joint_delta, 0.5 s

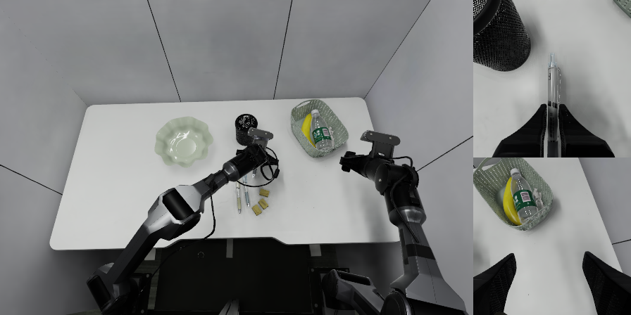R joints -12 74 -51 -3 38 3, 319 -382 222, 56 -13 -82, -24 -97 0, 73. L joints -47 146 -126 18 53 -40, 421 -106 47, 40 -13 -91, -30 -95 0, 11. Camera 17 -36 899, 43 1 -90, -2 -100 -2

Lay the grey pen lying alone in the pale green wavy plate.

R500500502502499500500 L552354537463591575494
